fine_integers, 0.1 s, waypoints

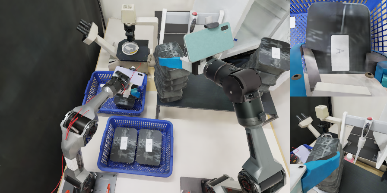R 394 -83 449, 82 38 -43, 43 -91 0, 126. L 460 151 68, 42 0 -91, -6 -100 -2, 117. Camera -81 7 915, 53 3 -85, 6 -100 0
39442,-8314,44916,-24184,-5397,-15233,12611,45966,15061,6806,-30580,994,-6648,11684

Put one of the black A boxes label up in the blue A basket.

39785,-9003,44010,-24578,-5062,-14911,12700,46284,14665,7229,-30782,706,-6878,10126
